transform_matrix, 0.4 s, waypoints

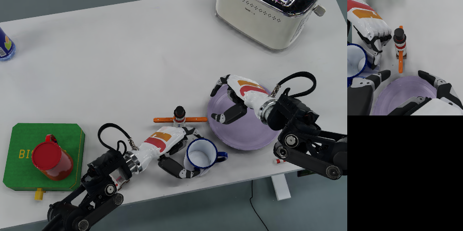R 479 -147 138, 11 65 -75, 99 -17 0, 45, tips -7 98 205, -9 166 211, -16 119 145, -37 124 145, -55 128 144. L 378 -88 81, -42 -76 -49, 87 -49 1, 71, tips -16 100 185, -14 196 188, 1 134 131, 21 141 129, 39 150 128. Camera 148 9 948, 37 -7 -93, -18 -98 0
right matrix: 0.127 0.986 0.109 0.479 0.743 -0.168 0.647 -0.147 0.657 -0.001 -0.754 0.138; gripper: 0.045; thumb: -0.007 0.098 0.205; index: -0.009 0.166 0.211; middle: -0.016 0.119 0.145; ring: -0.037 0.124 0.145; little: -0.055 0.128 0.144
left matrix: 0.249 0.871 -0.423 0.378 0.421 -0.490 -0.763 -0.088 -0.872 0.012 -0.489 0.081; gripper: 0.071; thumb: -0.016 0.100 0.185; index: -0.014 0.196 0.188; middle: 0.001 0.134 0.131; ring: 0.021 0.141 0.129; little: 0.039 0.150 0.128

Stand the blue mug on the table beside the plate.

right matrix: 0.125 0.986 0.110 0.478 0.735 -0.166 0.658 -0.147 0.667 -0.001 -0.745 0.138; gripper: 0.051; index: -0.009 0.165 0.211
left matrix: 0.260 0.871 -0.417 0.380 0.414 -0.491 -0.767 -0.089 -0.872 0.027 -0.488 0.082; gripper: 0.027
